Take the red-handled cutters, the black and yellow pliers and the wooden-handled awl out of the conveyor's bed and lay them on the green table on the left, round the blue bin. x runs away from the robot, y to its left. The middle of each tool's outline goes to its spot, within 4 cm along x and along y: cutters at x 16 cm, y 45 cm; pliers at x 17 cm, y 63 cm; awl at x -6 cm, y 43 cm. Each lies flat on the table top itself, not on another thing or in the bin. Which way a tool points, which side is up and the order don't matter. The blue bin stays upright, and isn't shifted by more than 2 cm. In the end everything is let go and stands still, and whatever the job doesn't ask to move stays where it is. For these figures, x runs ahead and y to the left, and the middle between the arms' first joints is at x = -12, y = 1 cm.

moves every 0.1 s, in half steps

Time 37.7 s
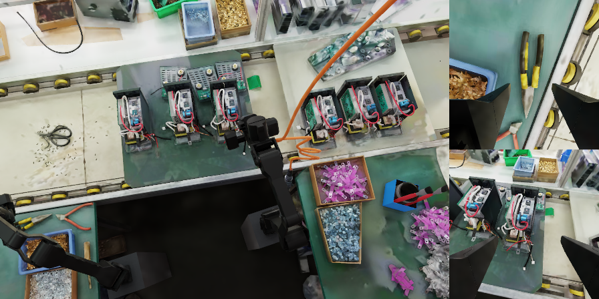C573 R517781362477565572595498532086 L297829279485599492454501589058

done
